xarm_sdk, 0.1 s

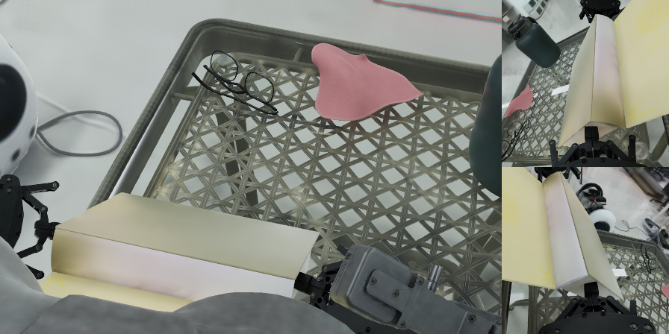R 304 -201 146, 38 85 -36, 86 -18 48, 0. L 306 40 146, 31 -87 -37, -87 -11 -48, 0. Camera -69 -242 714, 65 16 -74, 24 -97 0
right.set_servo_cartesian([303.8, -200.9, 146.4, 126.7, -53.1, 124.8])
right.set_gripper_position(0)
left.set_servo_cartesian([306.1, 39.8, 146.0, -127.6, -52.5, -129.0])
left.set_gripper_position(0)

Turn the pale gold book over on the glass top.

right.set_servo_cartesian([301.3, -193.2, 147.7, 139.9, -58.3, 114.5])
left.set_servo_cartesian([303.6, 34.2, 150.6, -139.6, -58.2, -120.0])
